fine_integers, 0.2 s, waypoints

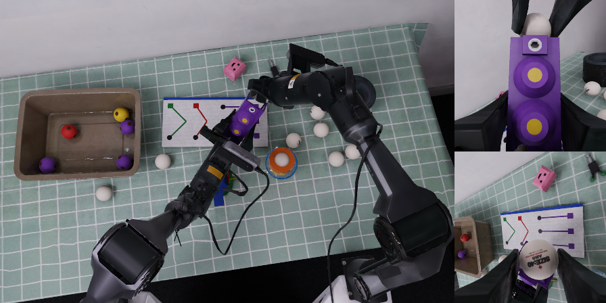R 421 -115 212, 31 39 -86, -17 -87 -46, 39. L 389 -66 142, 79 -61 -9, -61 -76 -21, 49. Camera 123 6 1002, 22 -3 -97, -14 -99 0
42131,-11470,21184,-26445,3370,-3694,3873,38911,-6631,14192,19238,-8940,18926,4880

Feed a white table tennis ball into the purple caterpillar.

41819,-11117,21085,-26362,3420,-3891,3410,38920,-6643,14168,19229,-8939,18925,3829
